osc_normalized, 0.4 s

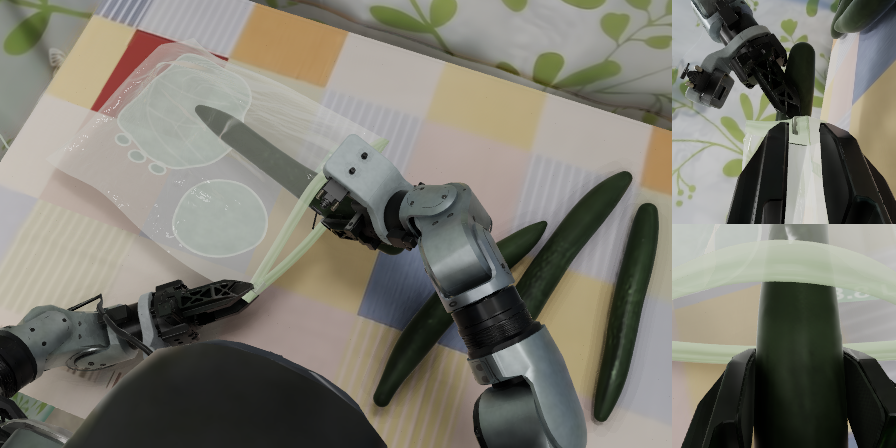R 328 74 79, 11 68 -73, 97 -24 -8, 38. L 199 130 78, 63 -77 8, -7 -17 -98, 15. Camera 101 -15 690, 32 13 -94, 38 -92 0

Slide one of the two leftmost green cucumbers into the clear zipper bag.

[0.012, 0.117, -0.138, 0.146, 0.083, 0.000, 1.00, 0.000, 0.002, -0.002, 0.001, 0.003, 0.005, 1.00]
